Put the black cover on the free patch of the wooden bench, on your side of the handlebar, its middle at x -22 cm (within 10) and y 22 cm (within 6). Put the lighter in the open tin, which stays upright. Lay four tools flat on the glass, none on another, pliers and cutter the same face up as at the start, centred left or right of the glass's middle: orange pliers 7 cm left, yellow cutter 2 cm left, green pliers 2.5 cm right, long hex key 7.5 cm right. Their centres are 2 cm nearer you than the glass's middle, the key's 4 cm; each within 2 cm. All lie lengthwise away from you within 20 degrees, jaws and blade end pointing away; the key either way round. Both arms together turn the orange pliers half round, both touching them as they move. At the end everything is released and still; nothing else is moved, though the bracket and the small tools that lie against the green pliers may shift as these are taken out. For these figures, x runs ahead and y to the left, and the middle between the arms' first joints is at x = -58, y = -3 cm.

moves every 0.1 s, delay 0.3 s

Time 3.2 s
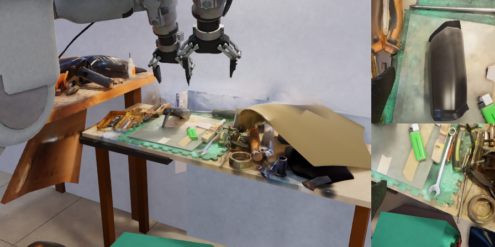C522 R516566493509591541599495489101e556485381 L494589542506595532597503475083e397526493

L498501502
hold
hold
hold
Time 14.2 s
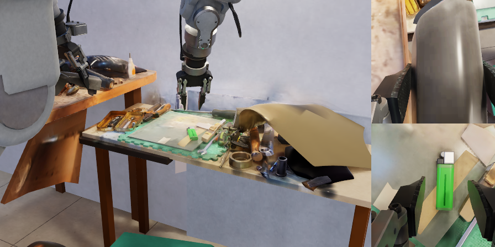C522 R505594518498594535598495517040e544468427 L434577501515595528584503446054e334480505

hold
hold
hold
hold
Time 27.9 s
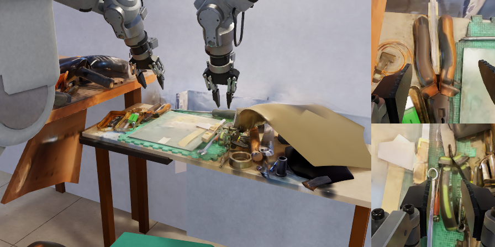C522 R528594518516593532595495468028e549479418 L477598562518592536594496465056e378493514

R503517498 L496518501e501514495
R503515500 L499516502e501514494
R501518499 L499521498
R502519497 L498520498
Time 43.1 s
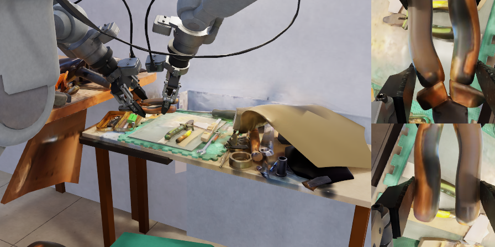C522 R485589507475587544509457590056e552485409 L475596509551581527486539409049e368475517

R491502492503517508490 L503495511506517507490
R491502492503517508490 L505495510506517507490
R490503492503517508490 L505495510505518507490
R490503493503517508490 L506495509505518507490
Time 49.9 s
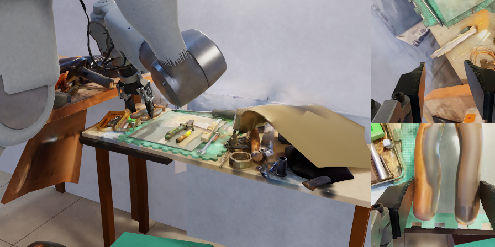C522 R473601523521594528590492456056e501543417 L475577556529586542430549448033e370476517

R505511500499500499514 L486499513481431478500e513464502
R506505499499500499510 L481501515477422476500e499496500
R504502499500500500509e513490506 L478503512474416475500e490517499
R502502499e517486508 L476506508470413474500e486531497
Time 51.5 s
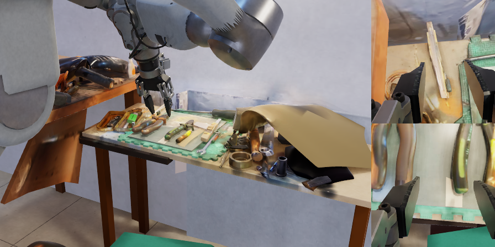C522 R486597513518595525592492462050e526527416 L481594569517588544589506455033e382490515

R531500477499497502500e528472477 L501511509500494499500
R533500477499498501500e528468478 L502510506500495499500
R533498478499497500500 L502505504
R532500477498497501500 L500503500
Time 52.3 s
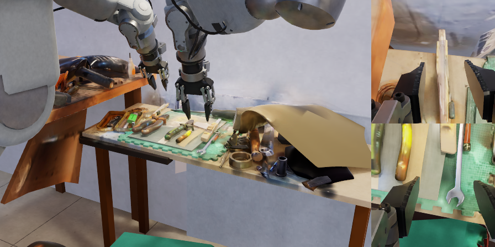C522 R512595499514596525595494470050e547508398 L482602576512588547595503470033e390497512

R517501486499499501500
R513501488
R509501491e507480498
R506501493e507478501
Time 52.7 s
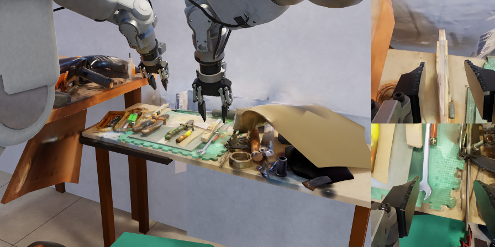C522 R521594494513596525596494473050e551500392 L482602576512588547595503470033e390497512

R508500493
R509501492499500501500 Le499505498
R508502491 Le499505498
R509502491e505483497
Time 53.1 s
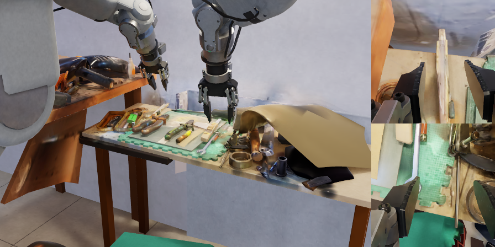C522 R524594492513596525596494474050e553495391 L482602576512588547595503470033e390497512

R509502491e505480499
R507501494
R504501495
R502502496
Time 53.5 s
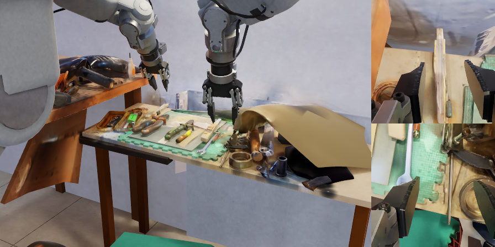C522 R526594490512596525597495475050e554492390 L482602576513588546595502470033e390498512

R502502496
R502502496
R502502496
R502501497
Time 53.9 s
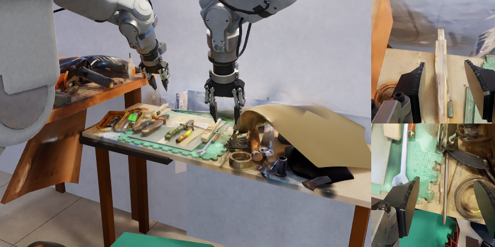C522 R527594490512596525597494475050e555490390 L482602576513588547595502470033e389498512

R501501498
hold
hold
hold
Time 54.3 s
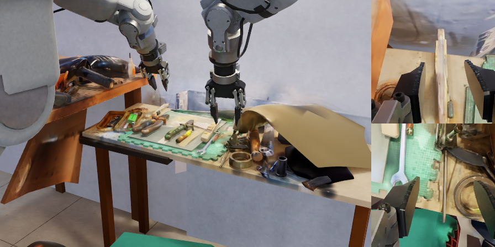C522 R528594489512596524596495474050e555489390 L482602576513588546595502470033e389498512

hold
R499514497500499500466 L500512500
R498528494500499500466 L500524500
R496539489499500500475 L499531500499499501500
R493540490499499501492 L498531500
R495526493e498503508 L498518502
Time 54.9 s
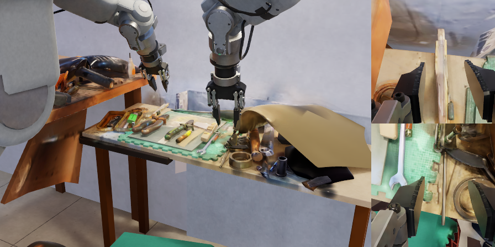C522 R528597489512596525596495474032e555490389 L482604576513588547595502470033e390499511

R498518496e499499509 L498514501e503512494
R498514501 L500513502e504513493
R498516501 L501517498
R497517499 L501517499
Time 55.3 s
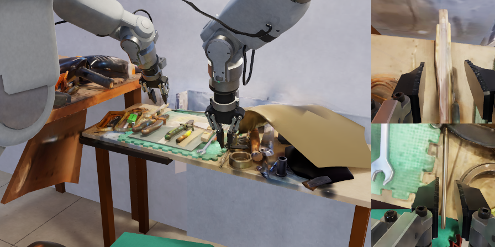C522 R527610485511596524597496475016e554494391 L481614576511588546595503470033e394504509

R497511499500500500484 L501509501500499499468
R497505499500500500484 L500504500500499500468
R498502501500499500491e500498505 L497504499500499501478
R498501501e500497505 L497504499500500501489
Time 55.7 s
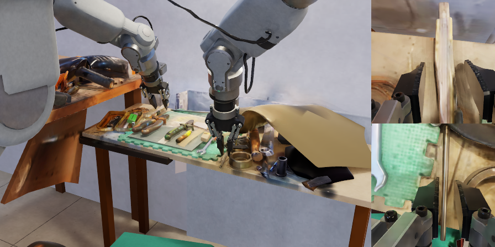C522 R527615485511596525597495475013e553495393 L482619576512588546595502470028e396508507

R498501500 L497504499500500500489
R497501500 L497504499500500500489
R496500496 L497491498
R495500491 L497479498
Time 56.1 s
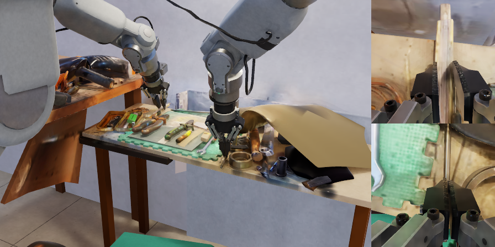C522 R527615485511596525597495475005e553494394 L482619577512588547596502471013e396508506

R495500488 L501466500
R498499488 L507458501
R499499491 L507470500
R500488496 L506485500e496500501
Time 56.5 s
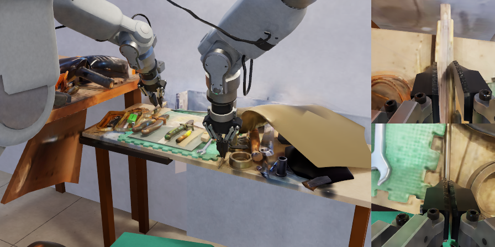C522 R526615484511596525597496475005e553494393 L480615576511588546596503471013e393506508

R501479498e504485496 L503496499e498504498
R501478501e504484498
R502481501 L502499500
R502485499 L502498500
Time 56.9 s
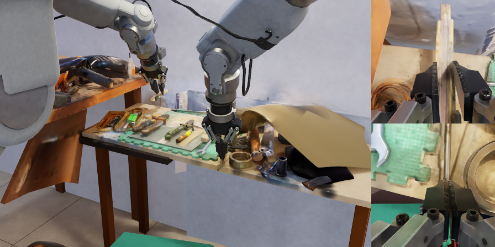C522 R525613481511596524597495475005e554493391 L481606576512588547596503471013e390503510

R501486500 L502498500
R501487501
R501488501
R502490501
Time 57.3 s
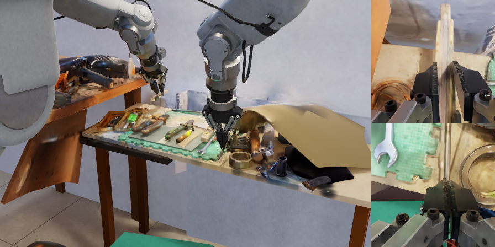C522 R525607481511596524597495475005e555489390 L481606576512588546596503471013e390503510

R501490500e502489502
R502490500e502487503
R502492500
R501495500
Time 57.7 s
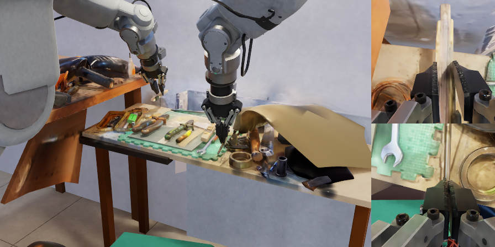C522 R525603481511596524597496475005e556487389 L481606576512588546596502471013e390503510

R501498500
R502499500
R502499499
R502499499
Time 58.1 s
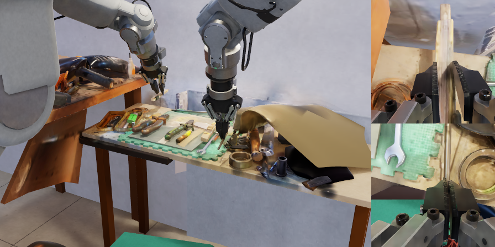C522 R525601481511596525597496476005e556484389 L481606576512588546596502471013e390503510

hold
hold
hold
hold
R494500512500502500496
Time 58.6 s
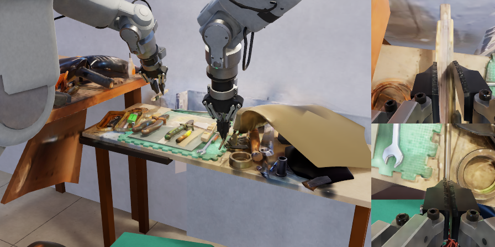C522 R525601481511596525597495475005e556484390 L481606576512588546596502471013e390503510

R489501523500504500496
R483501534500505500496
R483502534500506500496
R485502532501504499496
R486502531500504499496
R485503532500506500496
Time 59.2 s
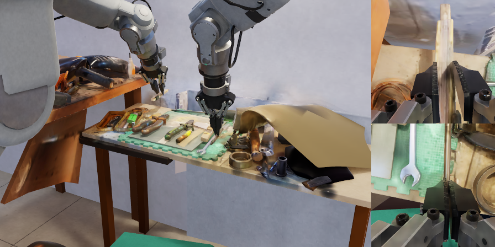C522 R521601489512596523595496469005e554486399 L481606576512588546596502471013e390503510

R484502533501505500496
R485506531500505500496
R485510532500505500496
R488509527500504500496
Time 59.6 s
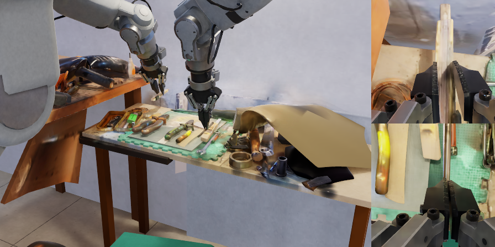C522 R515601502514596523592495462005e550490411 L481606576512588546596502471013e390503510

R494515514 L502500486500502500490
R499522505e491519504 L505499471500503500490
R499522500e493518500 L507499462499504500490
R497517499 L506501460499505500490
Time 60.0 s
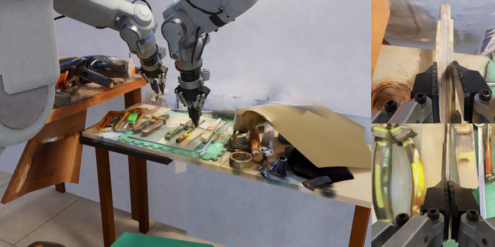C522 R510605512515596522590496457005e544495421 L482605576512588547596502471013e389503510

R497509502 L504501468500504500490
R498504502500500500514 L503502468500504501490e492510496
R498502501500500500509 L504501465500504501490e492511496
R497501501500500500506 L505501467499503500490
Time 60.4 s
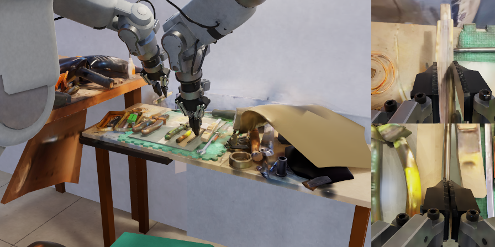C522 R510612512516596522590495456005e542499422 L485604563515588546594502466013e386504510

R497501501 L505500467499504499490
R497501501 L505499466499504500490
R498501501 L503501468499504500490
R498490498 L505504467500504500490
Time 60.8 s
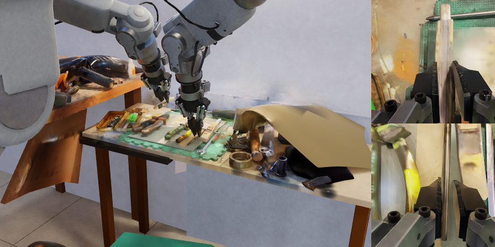C522 R510612512516596522590495456013e541500422 L487604550516588545592503461013e385507509

R499478495 L504506465500503500490
R499478496 L503507469e500513493
R508475495 L503511477499502500490e501514492
R514472490 L502517481
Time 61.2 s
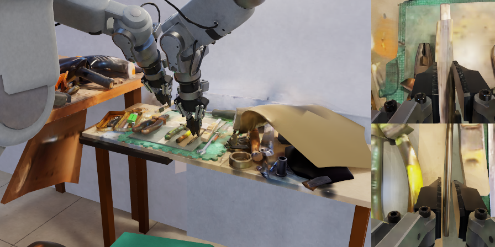C522 R509610512516596521590495456013e542499422 L489603538519588545590503457013e384508508

R519469491e514488478 L501519482
R516468491502500499540e513489477 L499518488
R514468490503500499540 L498516495
R514469490503499499540 L498514499
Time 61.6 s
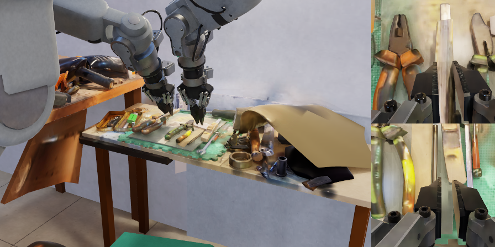C522 R513600509516596521590495456013e546494417 L491607529520588544589502455013e385513506

R512466492506499497534 L498514499
R510464491508500496523 L498515500
R505470492507499497512 L498513500
R504475494506499497500 L497508500500500501514
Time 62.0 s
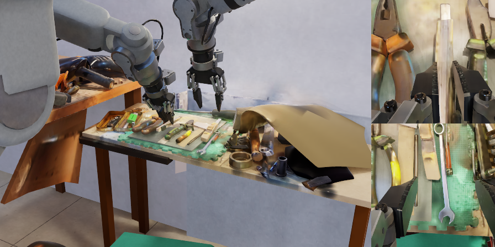C522 R519588505518595525590495456058e551489408 L491612527520588543589502455013e386515504

R504477495506500497500 L498504500500500501510e498506497
R502485496504500498500e502502487 L495490495500500500507e492503499
R500494498e500504494 L492477488
R499500498 L493467489499500500540
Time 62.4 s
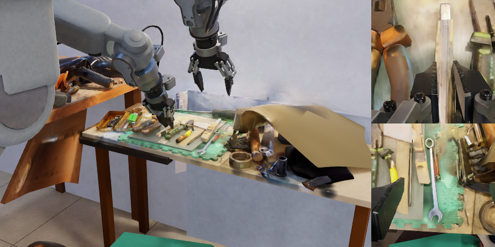C522 R522577502522591534589495456075e554486400 L491616527520588543589502455017e387516503

L497463494498501500540
L497461498498501501540
L497461500498500501540
L499463500498500500529
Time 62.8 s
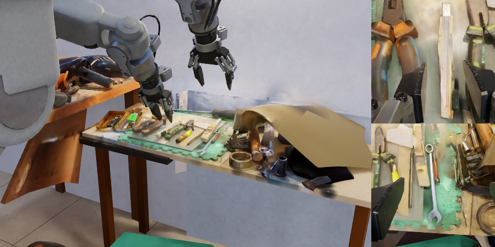C522 R522574502523590537589495456075e555486397 L488607523519589542589503455040e383515504

L498467502498500500517
L498475502499500501505
L498480503
L498484501499500500500
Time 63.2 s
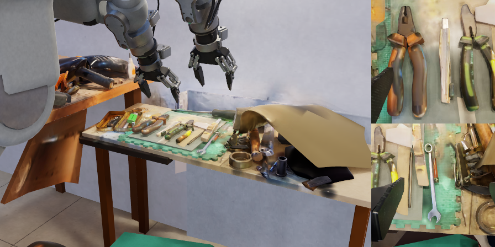C522 R522574502523590537589495456075e555486397 L487592522517590539589503455088e381509508

L498486501
L499489502499500501500e501485507
L499492501e502483507
L499492503
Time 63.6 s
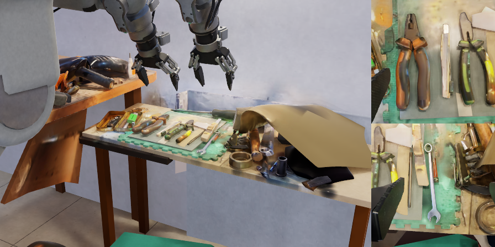C522 R522574502523590537589495456075e555486397 L486585522517591538589502455090e380506510

L498493501
L498493500
L498494501499500500500e501484506
L498497501e501485505
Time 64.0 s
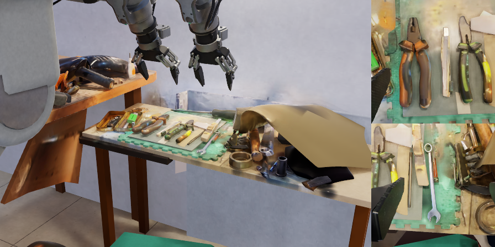C522 R522574502523590537589495456075e555486397 L486581523516591537589503455090e381501512

L497499505
L498502502
L499501501
L499501501
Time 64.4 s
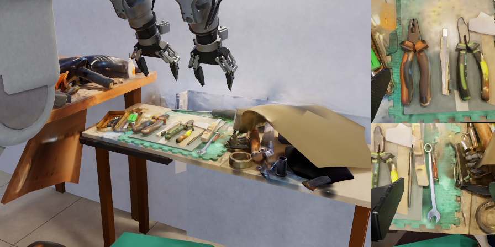C522 R522574502523590537589495456075e555486397 L486579523517592537589502454090e381497513

L498502501
L499502500
L499501500
hold
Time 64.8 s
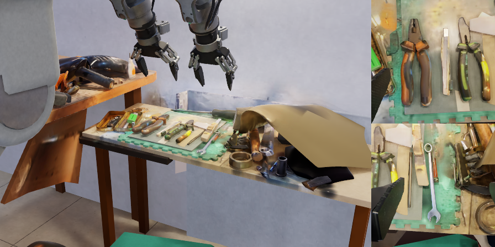C522 R522574502523590537589495456075e555486397 L486579523517592537589502454090e381497513

hold
hold
hold
hold
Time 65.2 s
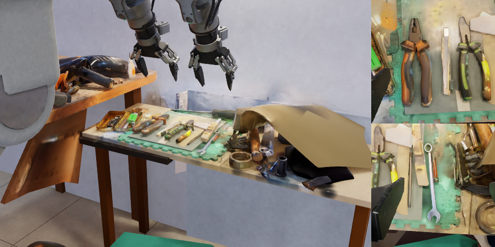C522 R522574502523590537589495456075e555486397 L486579523516592537589502454090e381497513

hold
hold
hold
hold
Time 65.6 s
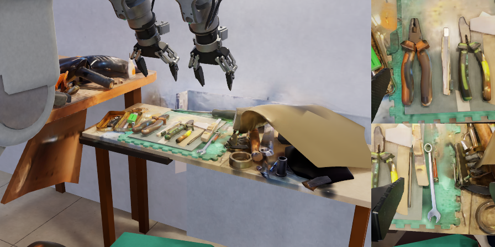C522 R522574502523590537589495456075e555486397 L486579523516592537589502454090e381497513

done
